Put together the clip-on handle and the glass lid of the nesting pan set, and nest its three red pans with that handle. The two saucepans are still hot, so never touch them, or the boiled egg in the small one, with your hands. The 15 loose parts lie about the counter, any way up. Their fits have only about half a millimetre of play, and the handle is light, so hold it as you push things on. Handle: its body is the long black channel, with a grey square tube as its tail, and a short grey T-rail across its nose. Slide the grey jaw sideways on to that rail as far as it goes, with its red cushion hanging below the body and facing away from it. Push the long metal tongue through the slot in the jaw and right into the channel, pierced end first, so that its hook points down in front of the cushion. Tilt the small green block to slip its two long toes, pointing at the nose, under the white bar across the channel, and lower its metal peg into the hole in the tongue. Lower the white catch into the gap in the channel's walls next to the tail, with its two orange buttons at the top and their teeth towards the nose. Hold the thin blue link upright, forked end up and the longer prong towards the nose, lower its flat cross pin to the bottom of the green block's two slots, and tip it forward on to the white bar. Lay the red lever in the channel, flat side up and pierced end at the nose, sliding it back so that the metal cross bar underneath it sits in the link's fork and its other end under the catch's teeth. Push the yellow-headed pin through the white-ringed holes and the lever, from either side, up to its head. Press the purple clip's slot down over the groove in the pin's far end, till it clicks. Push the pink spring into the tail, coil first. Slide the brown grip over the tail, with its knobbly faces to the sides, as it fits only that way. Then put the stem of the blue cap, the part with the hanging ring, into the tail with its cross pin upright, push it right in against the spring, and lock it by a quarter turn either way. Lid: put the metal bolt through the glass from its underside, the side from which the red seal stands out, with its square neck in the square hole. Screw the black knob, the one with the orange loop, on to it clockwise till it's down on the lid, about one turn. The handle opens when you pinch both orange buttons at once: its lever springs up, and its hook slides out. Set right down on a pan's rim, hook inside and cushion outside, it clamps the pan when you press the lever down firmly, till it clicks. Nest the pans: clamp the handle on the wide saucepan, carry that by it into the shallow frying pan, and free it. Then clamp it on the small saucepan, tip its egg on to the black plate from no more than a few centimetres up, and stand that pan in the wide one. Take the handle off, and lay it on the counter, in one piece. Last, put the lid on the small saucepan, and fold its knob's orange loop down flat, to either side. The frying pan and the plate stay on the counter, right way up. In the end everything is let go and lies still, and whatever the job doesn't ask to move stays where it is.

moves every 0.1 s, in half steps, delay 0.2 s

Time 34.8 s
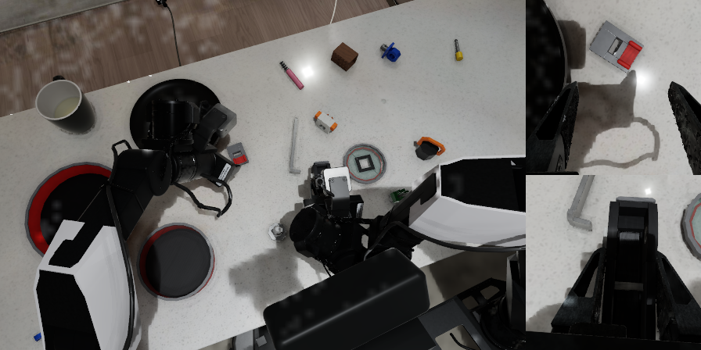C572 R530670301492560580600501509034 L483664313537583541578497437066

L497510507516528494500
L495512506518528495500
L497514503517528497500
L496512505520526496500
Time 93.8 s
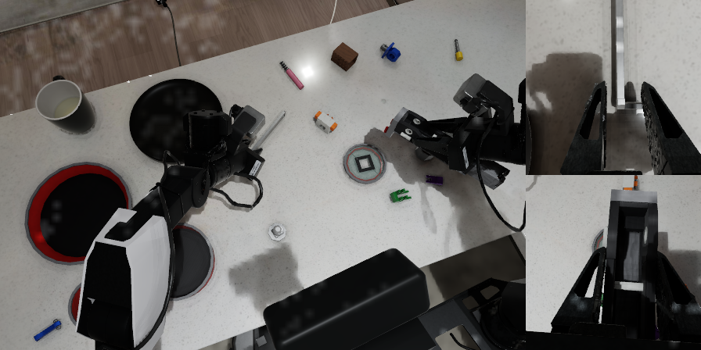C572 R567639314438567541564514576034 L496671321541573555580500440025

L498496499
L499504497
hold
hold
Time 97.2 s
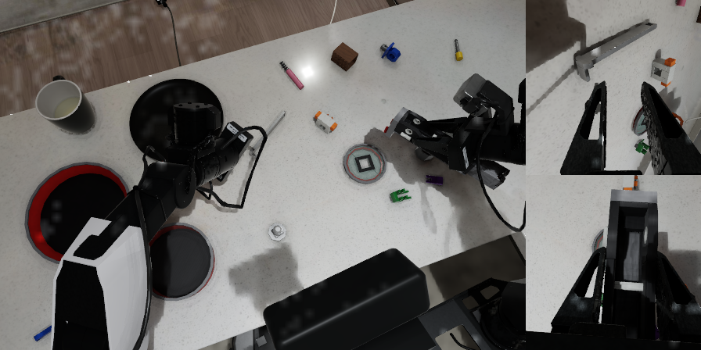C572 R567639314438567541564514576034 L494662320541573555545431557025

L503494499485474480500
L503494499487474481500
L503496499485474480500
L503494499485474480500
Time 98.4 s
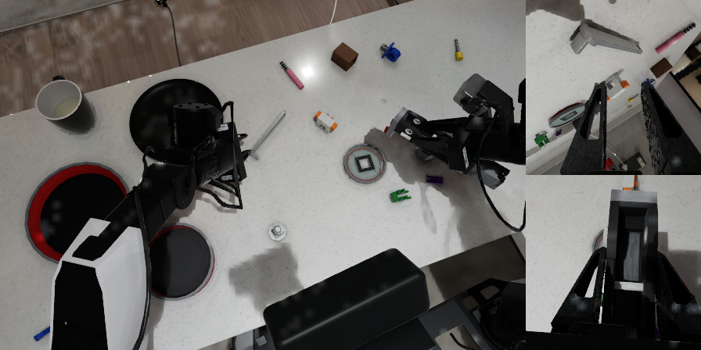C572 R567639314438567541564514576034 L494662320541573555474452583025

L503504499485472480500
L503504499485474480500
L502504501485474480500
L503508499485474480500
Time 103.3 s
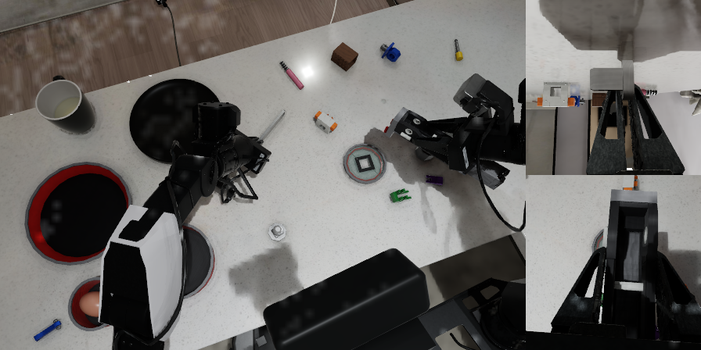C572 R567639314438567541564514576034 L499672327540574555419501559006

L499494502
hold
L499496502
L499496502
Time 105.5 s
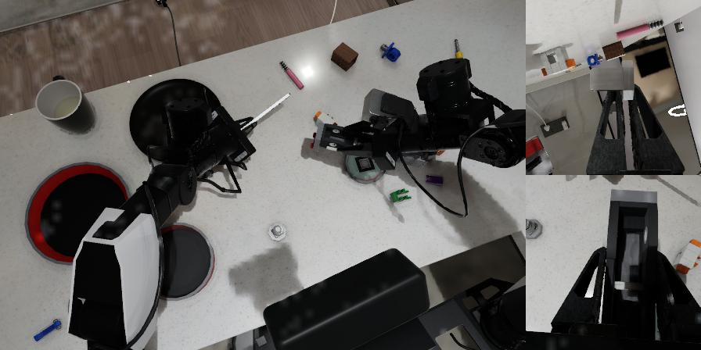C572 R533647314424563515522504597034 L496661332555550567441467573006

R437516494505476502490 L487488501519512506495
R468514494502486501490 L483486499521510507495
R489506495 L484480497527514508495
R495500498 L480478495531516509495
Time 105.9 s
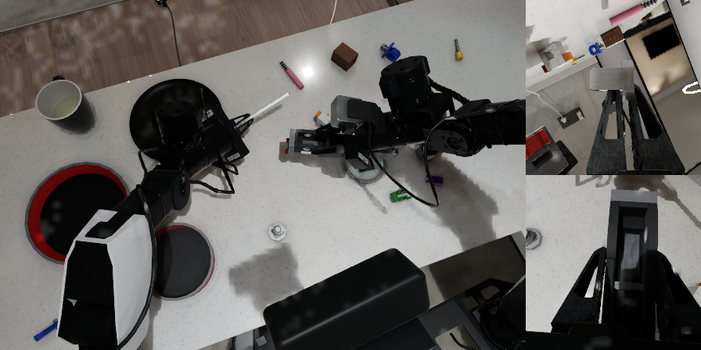C572 R523650314422562507509500600034 L495658332559543569449453572006

R496498498 L478478495533514510495
R497498497 L478480490532512512495
R497500497 L480480487532514512495
L480480487532514512495
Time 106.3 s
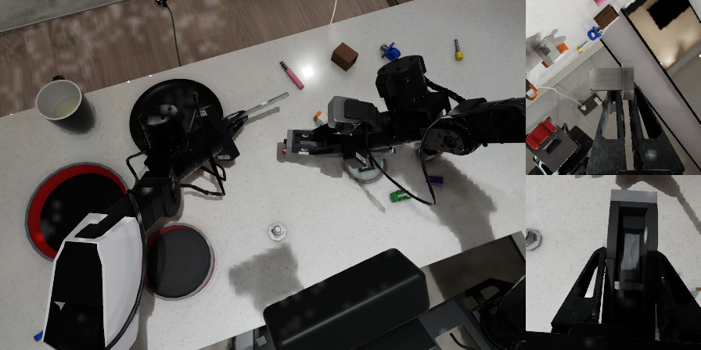C572 R523650314422562507509500600034 L492653331563531571461434564006

L479478488532512512495
L479480484532510512495
L480480482532510512495
L481480478532510512495
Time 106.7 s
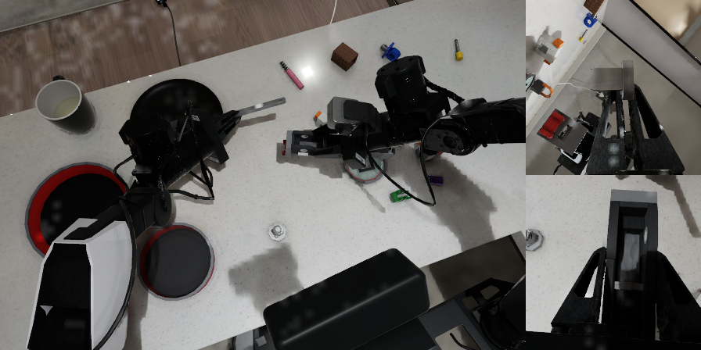C572 R523649314421561506508500600034 L489648329568521570473418550006

L481480478533510515495
L482480477533510515495
L480480476533508515495
L482482477529508513495
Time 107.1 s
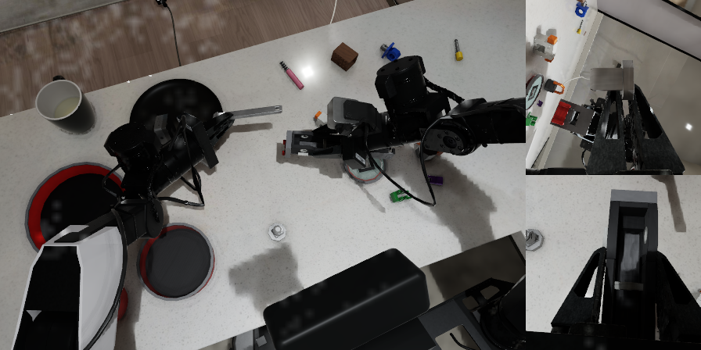C572 R523649314421561506508500600034 L487643324572510568486405528006

L484486477524506511495
L487490481520504509495
L490496489511502505495
L492498490509502504495
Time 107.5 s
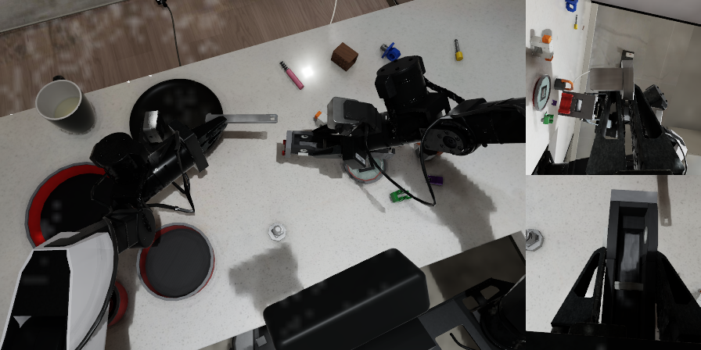C572 R523649314421561506508500600034 L485640321574505567494401514006

L492496488513504506495
L491494487515504507495
L491494487515502507495
L491494487513502506495
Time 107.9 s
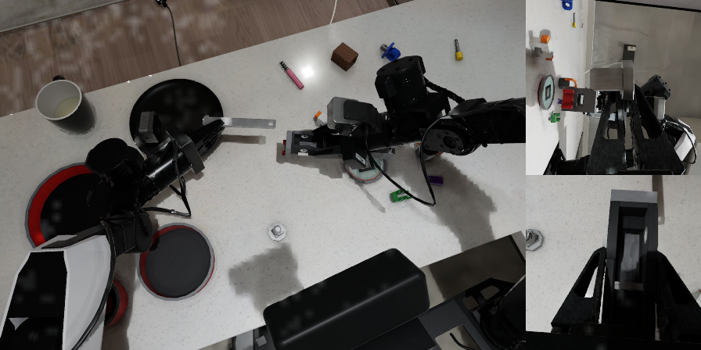C572 R523649314421561506508500600034 L484639319576502565497400506006

L493498490507502503495
L495500498
L496502498
L496502498
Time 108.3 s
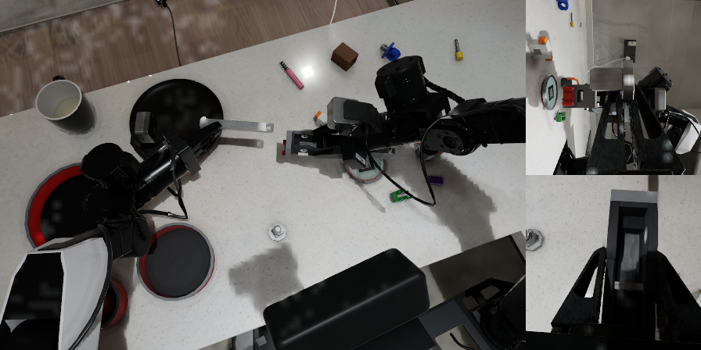C572 R523649314421561506508500600034 L483638318576500565499400501006

L496502498
L496502498
L496502498
hold
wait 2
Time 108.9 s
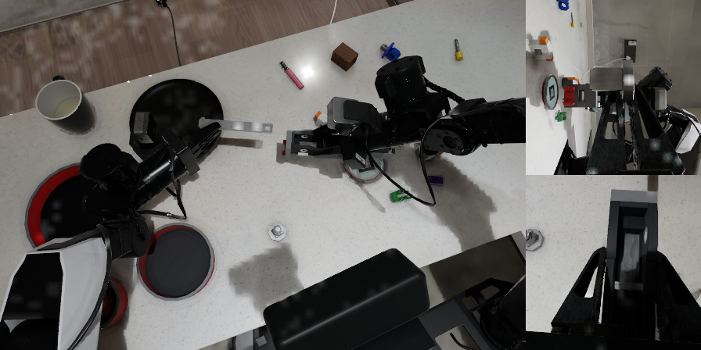C572 R523649314421561506508500600034 L483638317576500565500400501006

hold
L507512499
L512524497
L516532498
L514540498495500498495
L517536497
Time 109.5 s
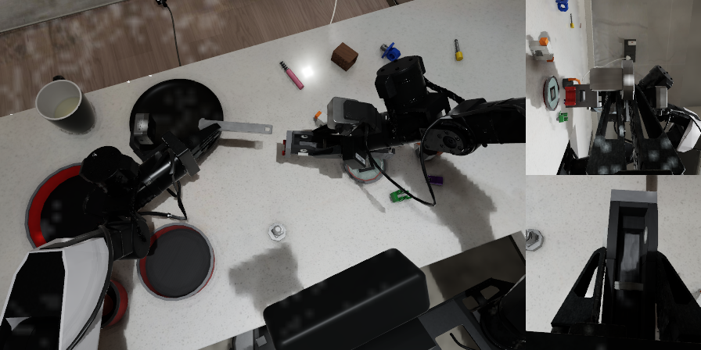C572 R523649314421561506508500600034 L483640317576499565500400499006

L517534497
L514532498
L514530498
L512524499499500497495
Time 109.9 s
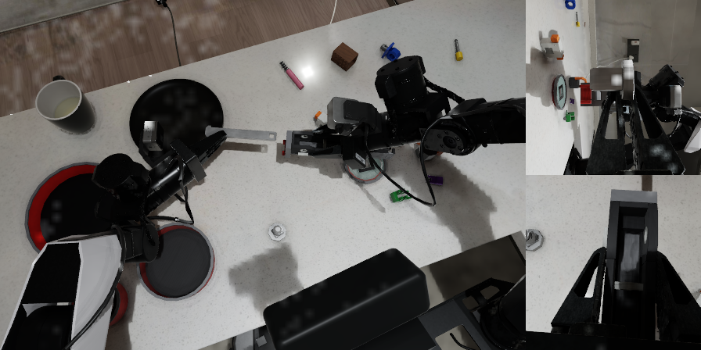C572 R523649314421561506508500600034 L485646317576499565499400500006

L510516498
L509516500
L510518498
L510518498
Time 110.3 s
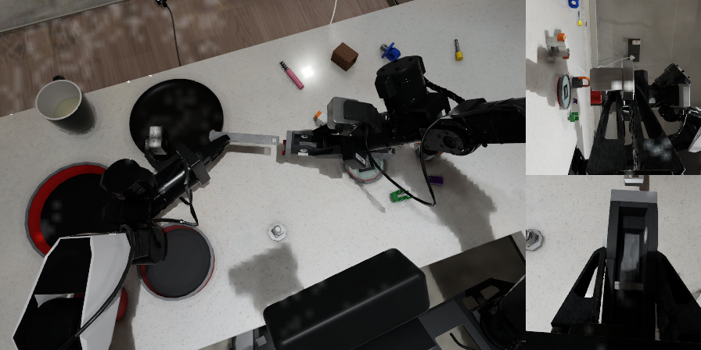C572 R523649314421561506508500600034 L486649316576498565499400499006

L510520498
L509514500
L506508501
L506504501
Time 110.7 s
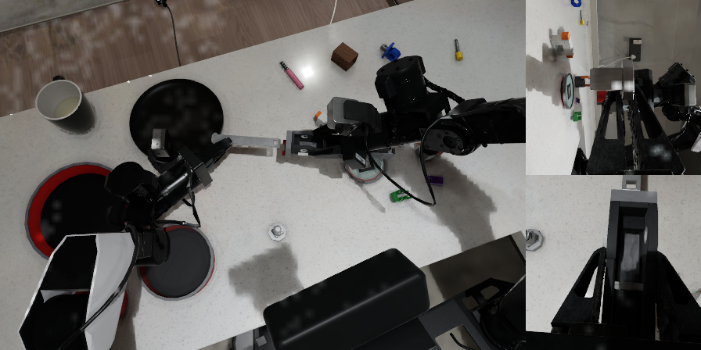C572 R523649314421561506508500600034 L487651316576498565499400499006

L504504500
L504504500
L504504500
L504504500
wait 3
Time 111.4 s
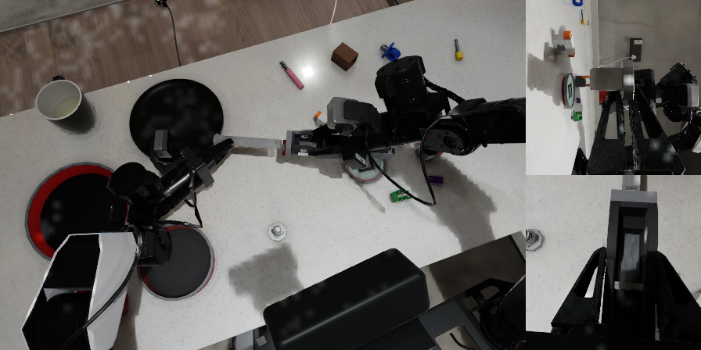C572 R523649314421561506508500600034 L488652316576499565498400500006

hold
L502498501
L503496503
L506498501
L507502499
L507500499
L507500499
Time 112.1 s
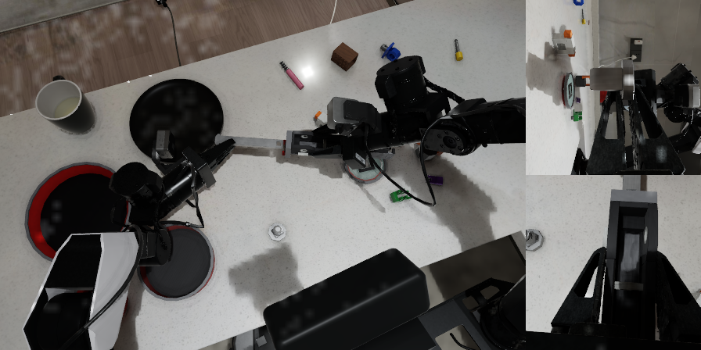C572 R523649314421561506508500600034 L489652316576499565498400500006

L509498500
L509498500
L509500500
L507500499
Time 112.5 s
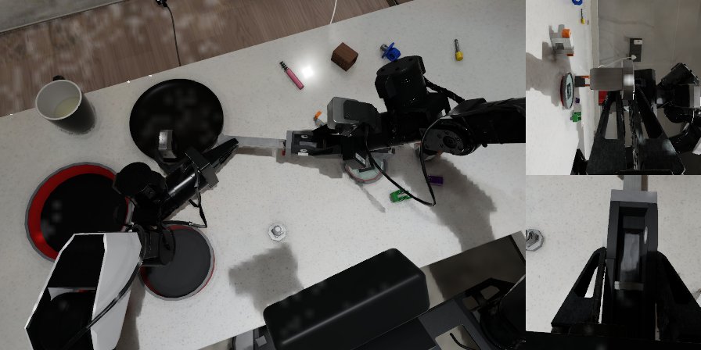C572 R523649314421561506508500600034 L490651316576499565498400500006

L512502499
L514500498
L512500499
L512500499
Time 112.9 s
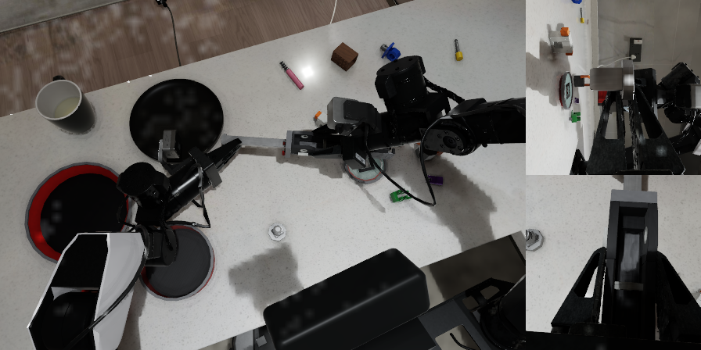C572 R523649314421562506508500600034 L492651316576499565498400500006

L512500499
L514500498
L516500498
L516500498
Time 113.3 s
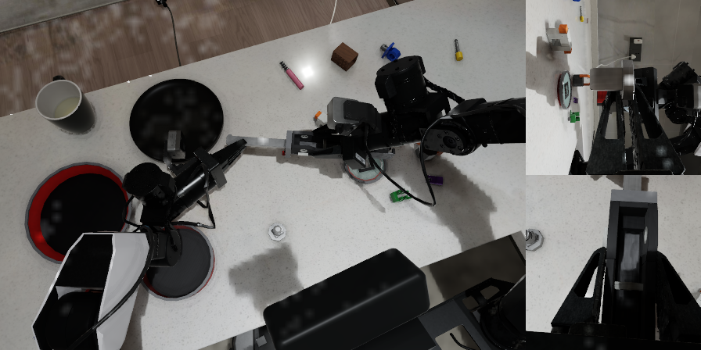C572 R523650314421562506508500600034 L494651316576499565498400501006

L516500498
L516500498
L516500498
L516500498
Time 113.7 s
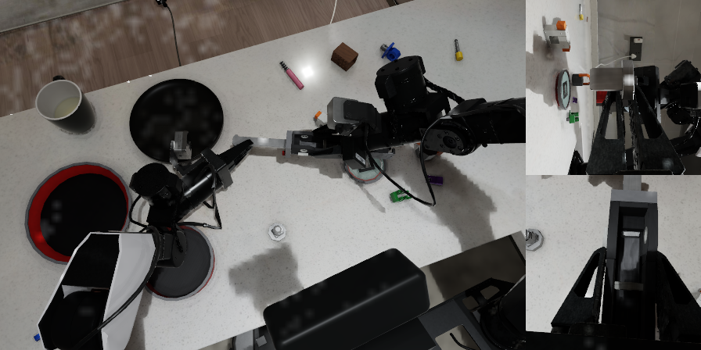C572 R523650314421562506508500600034 L497651315576499565498400501006

L516500498
L516498498
L516498498
L515498500
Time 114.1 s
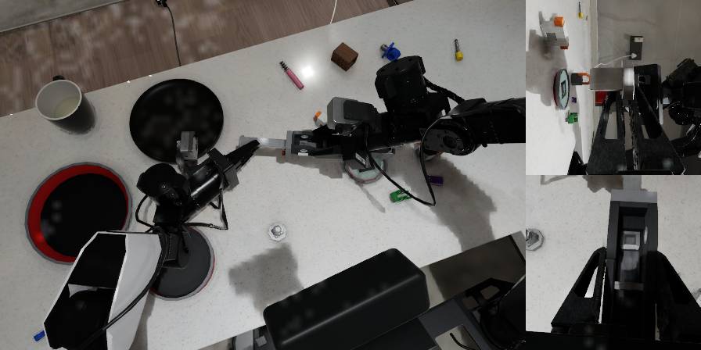C572 R523650314421562506508500600034 L500651315576499565498400501006

L515498500
L515498500502498501495
L516500498
L516498498
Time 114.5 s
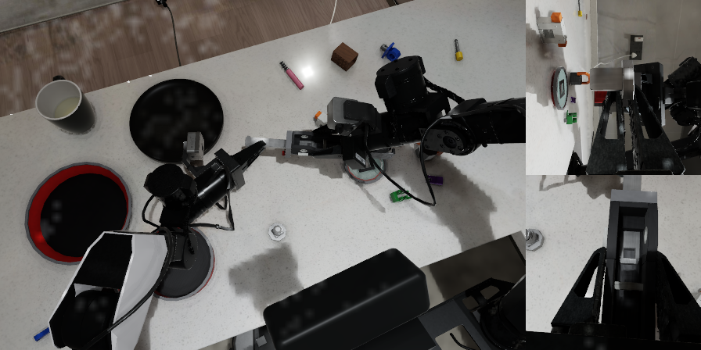C572 R523650314422562506508500600034 L503651315576499565498400501006

L518498499
L523498497
L500500500500500500495
R497498497 L500500500
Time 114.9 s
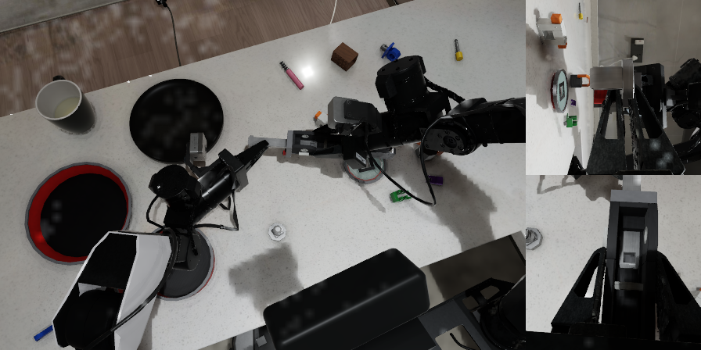C572 R523650314422562507509500600034 L504651315574499567498400501006

L497500503
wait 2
L497500501500498500514
L497500501500498500512
L497500501502500501509
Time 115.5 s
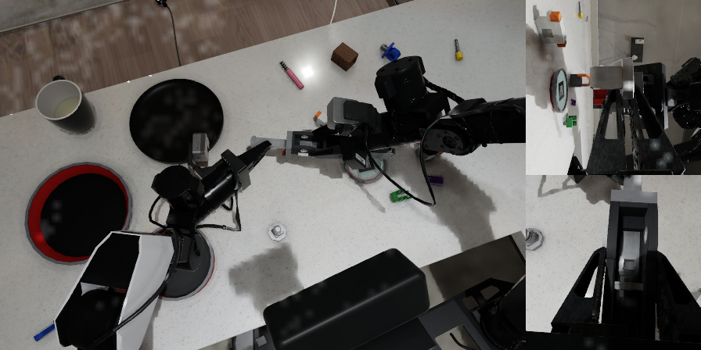C572 R523650314422562506508500600034 L505651315575499566498400501007

hold
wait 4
L486500492
L473498481
L465500475
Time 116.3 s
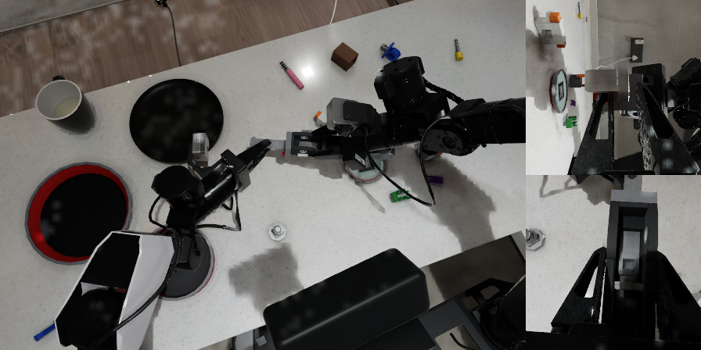C572 R522650313421562506508501600034 L504651315575498566498400500017

L464496473
L463496481
L461500489
L456502506498498499483
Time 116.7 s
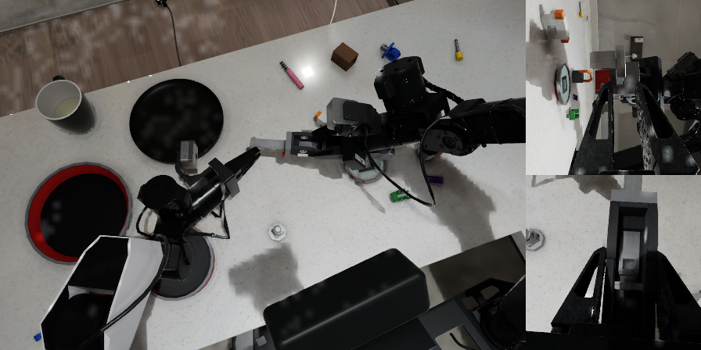C572 R522650313421562506508501600034 L498652310575499566498400500017

L458504516498498499483
L465504519500498500494
L475500522
L485504519
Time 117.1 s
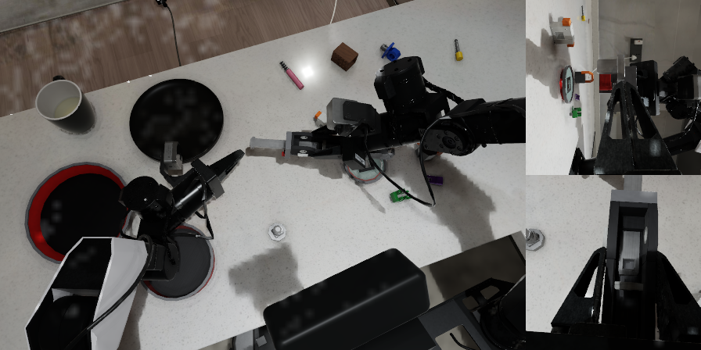C572 R522650313421562506508500600034 L490652312574498567498400500000

L491504516
L501502512
L509500509
L514498508
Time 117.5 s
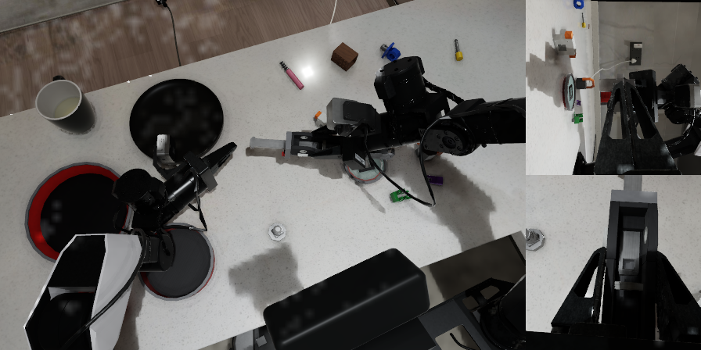C572 R522650313421562506508500600034 L488652315574499567498400500000

L514498508
L518498508
L513500506
L508500501
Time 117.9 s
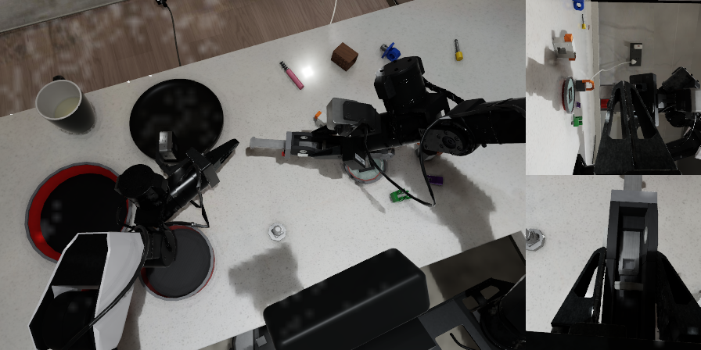C572 R522650313421562506508500600034 L490652317574499567498400500000

hold
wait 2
L509502500
L514502498
L517502497
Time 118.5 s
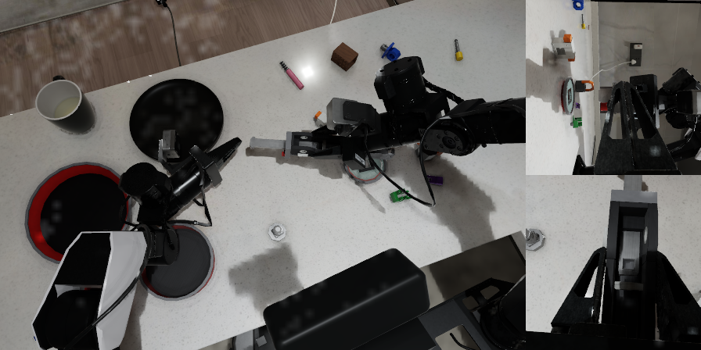C572 R522650313421562506508500600034 L491652317574499567498400500000

L515500496
L514500498
L514500498
L517500497
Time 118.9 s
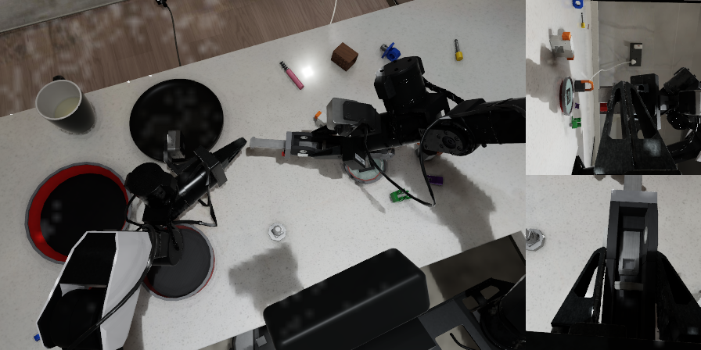C572 R522650313421562506508500600034 L494652317574498567498400500000

L517500497
L518500495
L518500495500504500500
L518500495
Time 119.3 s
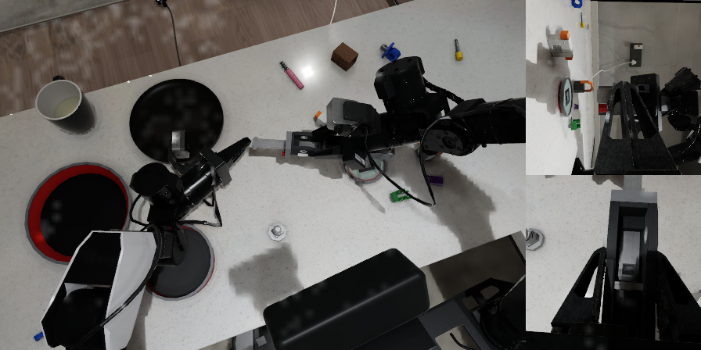C572 R523650313422562506508500600034 L496652317574498567498400500000

L519500497
L521500496
L521500496
L520500496
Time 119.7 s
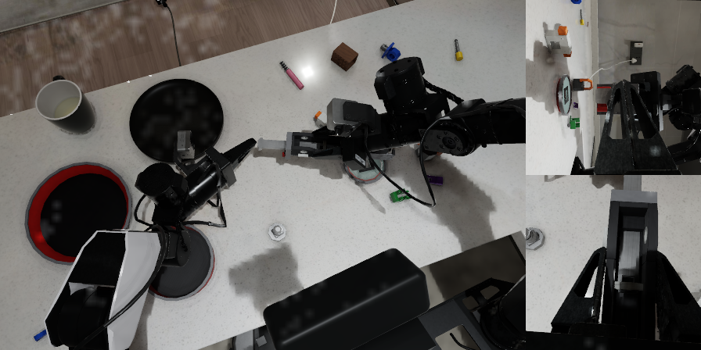C572 R523650313422562506508501600034 L498652317574499567498400500000

L521500496
L519500497
L517500497
L519502497
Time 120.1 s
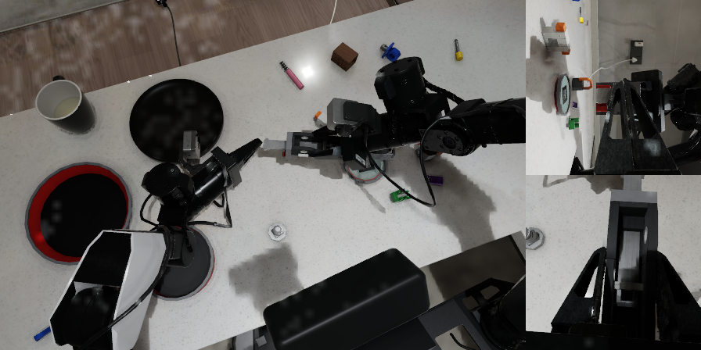C572 R523650313422562506508501600034 L501652317575499567498400500000

L516502498
L516500498
L516500498
L517498497
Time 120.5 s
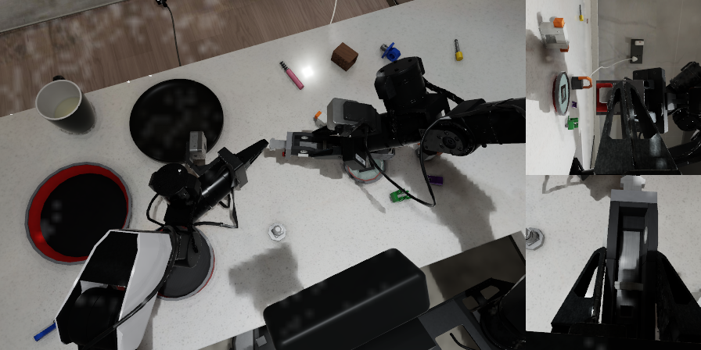C572 R523650313422562506508501600034 L504652316575499566498400501000

L517500497
L517500497
L514500498
L514500498
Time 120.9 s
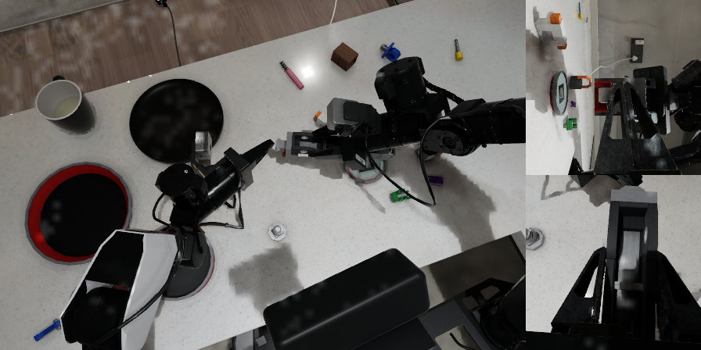C572 R523650313422562506508501600034 L506652316575499566498400501000

L513498499
L512500499
L512500497
L512500497
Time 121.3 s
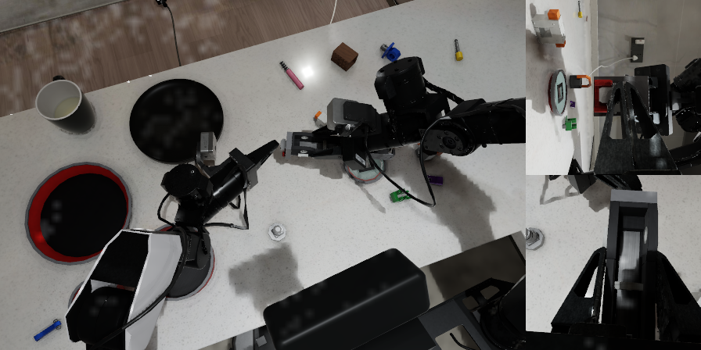C572 R523650313422562506508501600034 L508652316575499566498400501000

L515500496
L515500496
L513500495
L511498494
